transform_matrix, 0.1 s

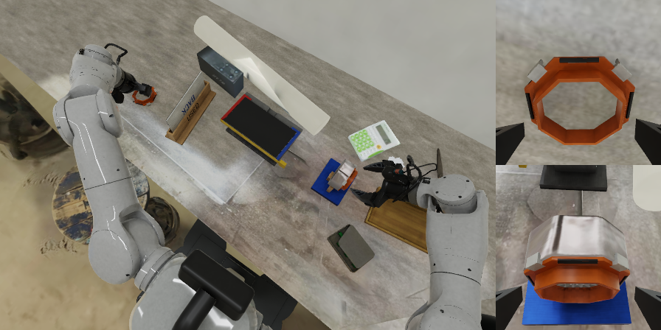R 526 -182 136, 3 68 -73, 100 -3 1, 84. L 401 687 54, 33 10 -94, -29 96 0, 89. Camera 119 -26 954, 28 20 -94, 57 -82 0
right matrix: 0.010 1.000 0.029 0.526 0.731 -0.027 0.682 -0.182 0.683 0.015 -0.730 0.136; gripper: 0.084
left matrix: -0.898 -0.292 0.330 0.401 -0.275 0.956 0.100 0.687 -0.345 -0.001 -0.939 0.054; gripper: 0.089

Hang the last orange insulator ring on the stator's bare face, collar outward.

right matrix: 0.011 1.000 0.029 0.526 0.731 -0.028 0.682 -0.181 0.683 0.014 -0.731 0.136
left matrix: -0.897 -0.293 0.331 0.409 -0.275 0.956 0.101 0.690 -0.346 0.000 -0.938 0.026; gripper: 0.090
